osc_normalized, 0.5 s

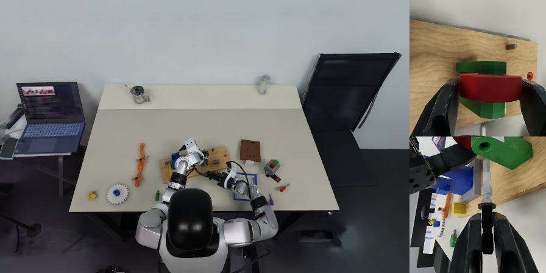R 305 -67 67, 51 77 -37, 14 -50 -85, 9. L 399 -32 75, 57 -26 -78, 24 -86 46, 47. Camera -180 -18 1068, 57 -2 -82, 0 -100 2

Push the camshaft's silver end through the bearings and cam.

[0.033, -0.018, 0.026, 0.029, 0.044, 0.022, 1.00, 0.000, 0.000, 0.000, 0.000, 0.000, 0.000, 0.90]
